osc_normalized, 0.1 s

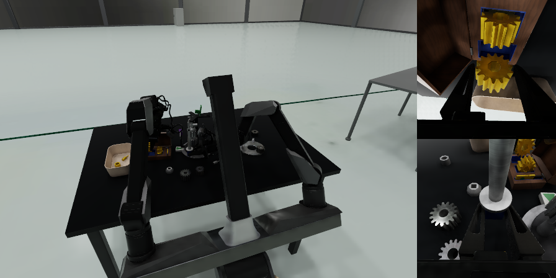R 321 82 80, 25 92 -30, 97 -26 2, 22. L 456 252 67, 15 22 -96, -98 16 -12, 50. Camera -512 246 680, 81 -25 -53, -29 -96 0

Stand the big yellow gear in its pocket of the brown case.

[0.000, 0.000, 0.000, 0.000, 0.000, 0.000, 1.00, -0.002, -0.013, 0.000, 0.003, 0.002, 0.008, 0.18]
